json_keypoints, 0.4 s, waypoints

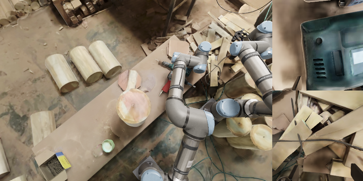R 217 -666 173, 0 0 -100, 7 -100 0, 87. L 370 -448 12, 0 1 -100, 96 29 0, 81. Camera 247 224 1224, 20 -17 -96, -65 -76 0
{"right": {"points": [216.6, -666.6, 293.0, 213.3, -612.9, 173.1, 220.3, -719.8, 172.9]}, "left": {"points": [370.8, -448.9, 132.2, 418.7, -433.5, 12.3, 322.3, -462.2, 12.2]}}

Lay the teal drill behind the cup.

{"right": {"points": [216.6, -666.6, 293.0, 213.3, -612.9, 173.1, 220.4, -719.8, 172.9]}, "left": {"points": [371.5, -446.5, 131.5, 417.7, -431.8, 11.5, 325.2, -459.6, 11.4]}}
